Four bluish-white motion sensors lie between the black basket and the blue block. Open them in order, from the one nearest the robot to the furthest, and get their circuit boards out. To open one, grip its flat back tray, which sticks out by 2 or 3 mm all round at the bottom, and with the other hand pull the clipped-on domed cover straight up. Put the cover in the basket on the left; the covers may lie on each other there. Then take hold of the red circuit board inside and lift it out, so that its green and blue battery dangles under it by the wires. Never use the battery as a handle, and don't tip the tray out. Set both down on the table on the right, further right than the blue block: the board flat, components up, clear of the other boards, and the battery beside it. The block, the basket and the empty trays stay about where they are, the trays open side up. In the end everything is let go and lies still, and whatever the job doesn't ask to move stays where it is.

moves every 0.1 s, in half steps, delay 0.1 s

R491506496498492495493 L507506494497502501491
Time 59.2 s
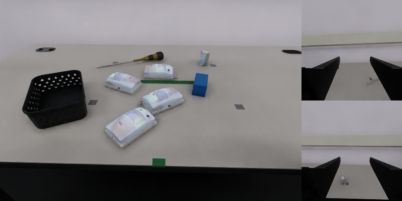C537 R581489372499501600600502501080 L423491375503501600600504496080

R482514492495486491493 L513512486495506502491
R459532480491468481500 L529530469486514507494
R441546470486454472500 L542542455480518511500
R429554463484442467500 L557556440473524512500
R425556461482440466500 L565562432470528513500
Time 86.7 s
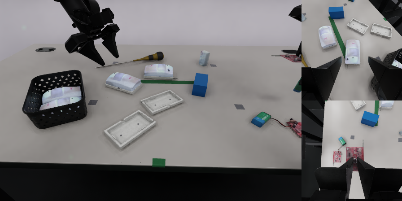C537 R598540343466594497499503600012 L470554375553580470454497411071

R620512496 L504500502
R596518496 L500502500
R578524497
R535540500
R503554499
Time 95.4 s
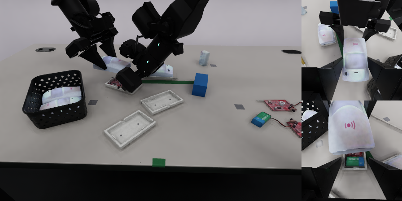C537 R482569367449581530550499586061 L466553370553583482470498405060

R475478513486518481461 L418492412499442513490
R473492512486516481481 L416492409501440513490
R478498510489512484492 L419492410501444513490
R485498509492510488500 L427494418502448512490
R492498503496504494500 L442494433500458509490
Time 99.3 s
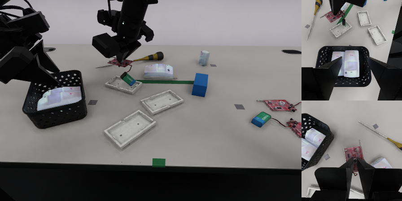C537 R477549372467590527561499579012 L445549338552583520539498408068

R502446505
R503462503
R502482501
R500494500
hold
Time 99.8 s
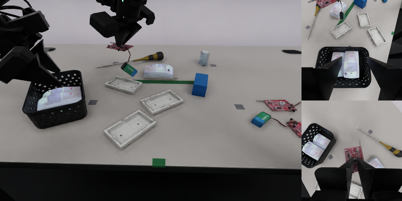C537 R478541373467590527561499579012 L445549338553582520539498408068

hold
hold
hold
R512496498500498500490
R526494496500494500490
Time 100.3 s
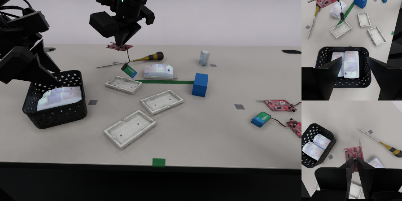C537 R478541373467590527561499579012 L445549338553582520539498408068

R561486496500488500490
R590480493498482499490
R620480491498476499490 L512500512500504500504
R634484489499472497490 L523502523501508498500
R642492485499470497490 L545502548502514496500
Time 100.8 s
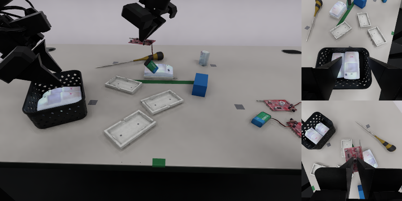C537 R502536371462591519547501588012 L447549340554582519536498407070

R643498486497470497490 L562502564501520494500
R642502485496470498490 L572502575501522492500
R641502487498470499490 L573502578501522492500
R641502487498474499490 L573504578501524492500
R641504487499476497490 L573502578501524492500
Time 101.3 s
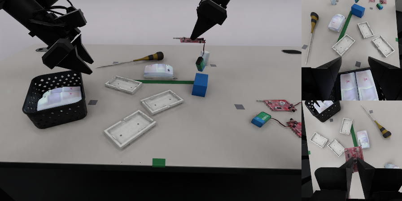C537 R537535368459591507523503597012 L464550358561579509518497402071

R636508487498486499490 L572506575501522492500
R633510490 L570508574501522494500
R632512492 L567512571501520494500
R632512492 L565512566501516494500
R630514491 L563514567500514496500
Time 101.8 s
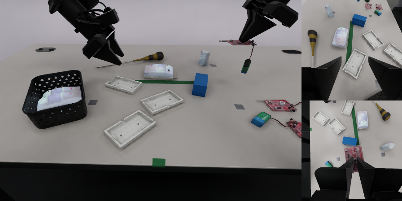C537 R571537366457590503517504598012 L481553377567575498500496400071

R631514494 L563514565502514496500
R631514494 L555514559502512496500
R634514493 L547514551502510496500
R626514492 L533508534501506498500
R619512493 L521506522501504498500
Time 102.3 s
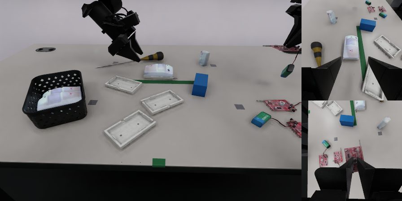C537 R604541365456590504517504598012 L494557390568573492491497400071

R594518495 L510502511
R574524495 L503500503
R532540497
R501552498
R461558498
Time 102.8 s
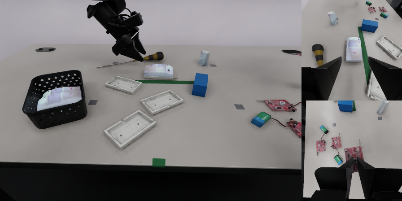C537 R618549363455589504517504599012 L495557391568572491490497401071

R442556499
R428550499
R426546498
R429548497
R433550499
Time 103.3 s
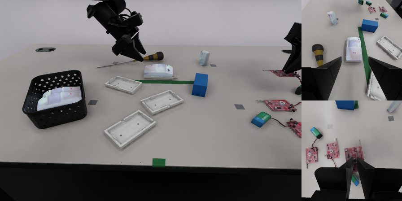C537 R601562363456590504516504599012 L495557391568572491490497401071

R450550500
R465548500
R483536499
R492526499
R496512498500500500514
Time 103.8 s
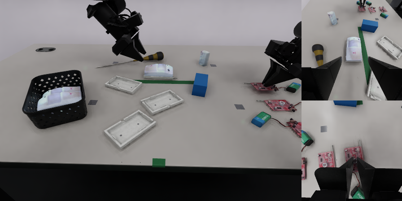C537 R593571362456590504516504599012 L495557391568572491490497401071

R498504499500500500512
R501500498500500500509
hold
hold
hold
